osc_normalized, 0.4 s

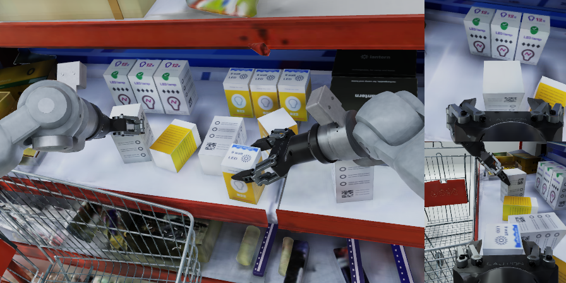R 564 -1 82, 19 85 -49, 98 -21 0, 70. L 635 267 93, 63 9 -77, 14 -99 0, 89. Camera -3 -188 705, 68 28 -68, 20 -96 -20

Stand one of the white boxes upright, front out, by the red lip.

[-0.060, -0.211, 0.137, -0.001, -0.023, -0.006, -0.43, 0.155, 0.018, -0.179, -0.005, -0.008, 0.009, -0.44]
